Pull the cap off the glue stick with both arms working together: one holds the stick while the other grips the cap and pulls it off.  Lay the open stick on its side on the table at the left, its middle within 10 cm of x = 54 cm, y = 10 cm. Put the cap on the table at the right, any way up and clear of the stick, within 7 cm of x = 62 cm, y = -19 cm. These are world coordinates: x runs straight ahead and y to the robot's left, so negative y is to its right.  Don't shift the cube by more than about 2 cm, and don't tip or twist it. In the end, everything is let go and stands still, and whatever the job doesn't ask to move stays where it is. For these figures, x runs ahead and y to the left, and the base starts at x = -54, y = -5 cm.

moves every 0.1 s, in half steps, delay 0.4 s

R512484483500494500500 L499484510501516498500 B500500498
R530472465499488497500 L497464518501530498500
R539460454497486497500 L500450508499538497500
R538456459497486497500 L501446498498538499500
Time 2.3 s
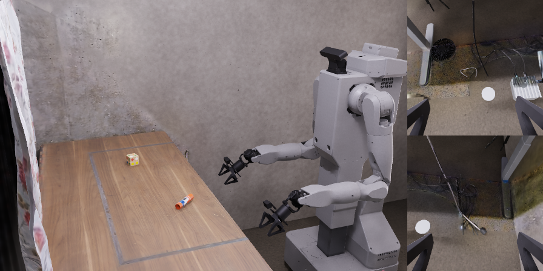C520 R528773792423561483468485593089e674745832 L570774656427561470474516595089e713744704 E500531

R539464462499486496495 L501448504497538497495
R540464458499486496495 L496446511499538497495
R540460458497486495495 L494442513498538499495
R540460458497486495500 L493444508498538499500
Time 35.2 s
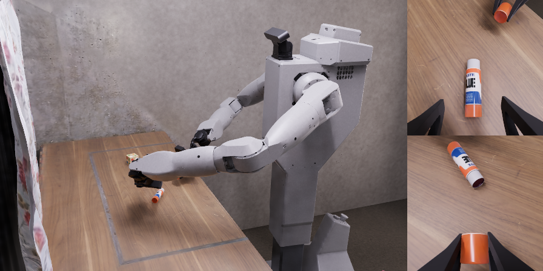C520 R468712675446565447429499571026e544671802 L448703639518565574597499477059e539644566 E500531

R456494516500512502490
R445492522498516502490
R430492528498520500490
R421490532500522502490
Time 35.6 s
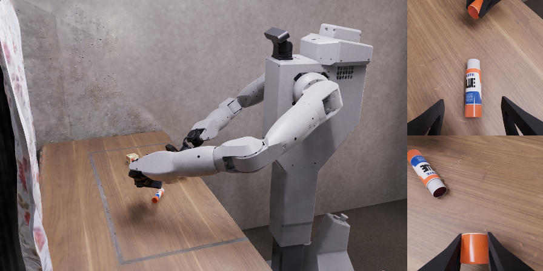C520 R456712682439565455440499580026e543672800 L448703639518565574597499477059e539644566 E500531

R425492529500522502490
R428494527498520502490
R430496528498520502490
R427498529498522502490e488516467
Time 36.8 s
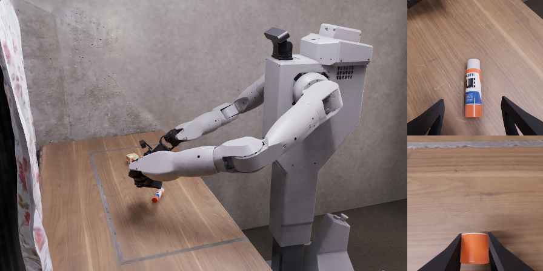C520 R422715699427565480472499596026e537677789 L448703639518565574597499477059e539644566 E500531

R463508513500512502490e494514468
R473506505498508502490e497512471
R479506502498506502490
R487510502500506500490
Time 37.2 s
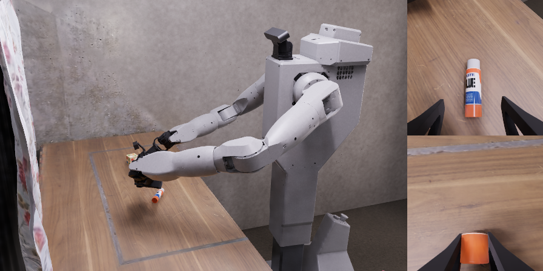C520 R415716702425565485479499598026e535678785 L448703639518565574597499477059e539644566 E500531

R489512502
R492510499500504502490
R492508499500504502490
R492510501500506502490
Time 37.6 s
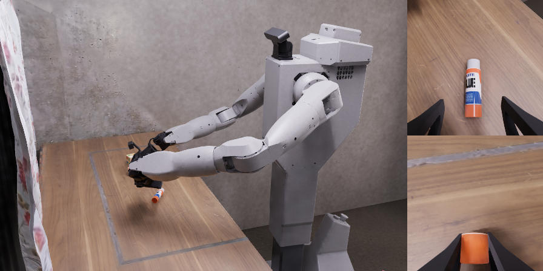C520 R409718705424565489486500599026e533680780 L448703639518565574597499477059e539644566 E500531

R494506499
R496502497
R496496497
R496496499
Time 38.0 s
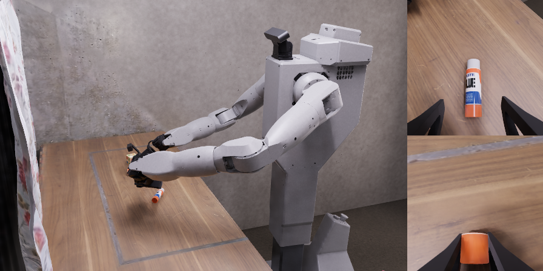C520 R408720705424564491488499599026e533680779 L448703639518565574597499477059e539644566 E500531

R498496500
R498496498
R498496498
R498496498
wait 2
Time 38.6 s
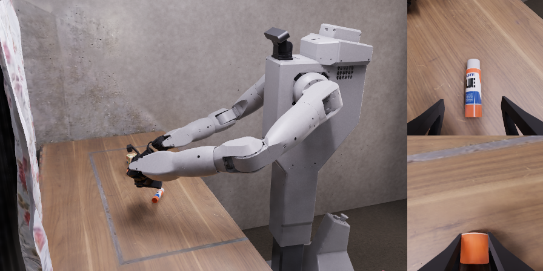C520 R407721705424564492489499599026e533681777 L448703638518565574597499477059e539644566 E500531

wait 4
R500498500500500500525
R500498500500500500525
R500498500500500500522
hold
hold
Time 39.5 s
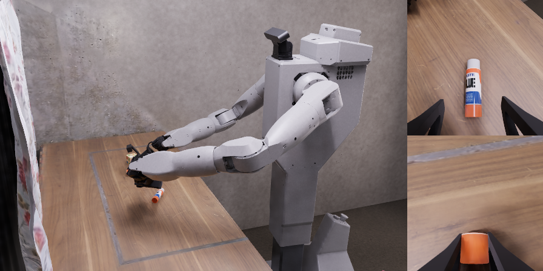C520 R407721705423564492490500599027e533681777 L448703638518565574597499477059e539644566 E500531

hold
hold
R504478501
R506456501
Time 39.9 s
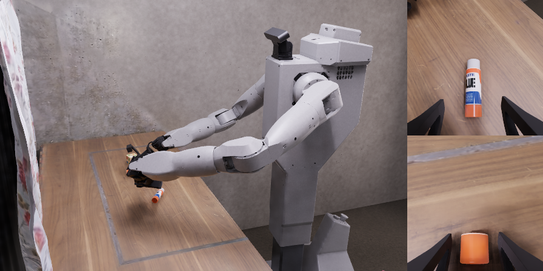C520 R407721705423564492490499599049e533681777 L448703638518565574597499477059e539644566 E500531

R516432501500500500508
R524418504500500500508
R527422507500498500508
R529436505e516500515
R522470504e513506505
R514500501
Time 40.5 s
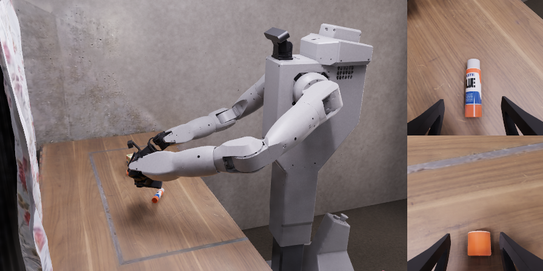C520 R409713704423564493490500600053e533680779 L448703638518565574597499477059e539644566 E500531

R509512496
R507506497
hold
hold
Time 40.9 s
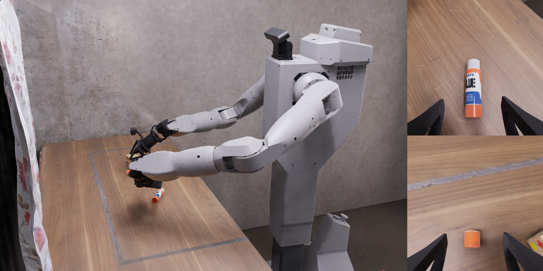C520 R412701706422563493490500600058e535680782 L448703639518565574597499477059e539644566 E500531

hold
hold
hold
hold
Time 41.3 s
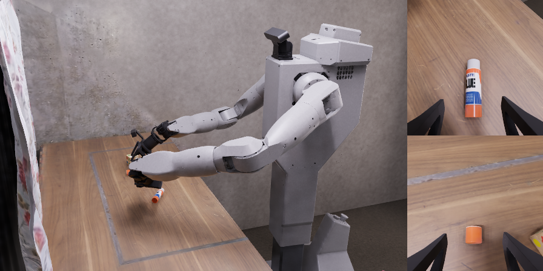C520 R413702706423563492490499599058e535680782 L448703639518565574597499477059e539644566 E500531

hold
hold
hold
hold
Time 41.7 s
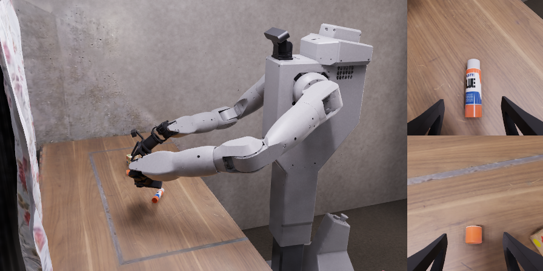C520 R413702706423563492490499599058e535680782 L448703639518565574597499477059e539644566 E500531

hold
hold
hold
hold
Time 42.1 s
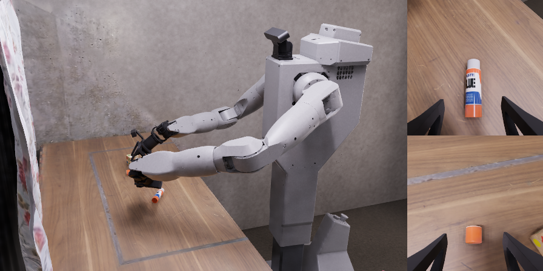C520 R413702706423563492490499599058e535680782 L448703639518565574597499477059e539644566 E500531

hold
hold
hold
hold
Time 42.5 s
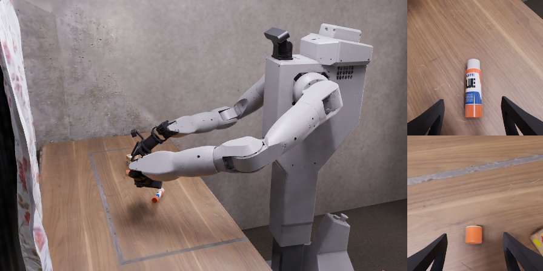C520 R413702706423563492490499599058e535680782 L448703639518565574597499477059e539644566 E500531

done
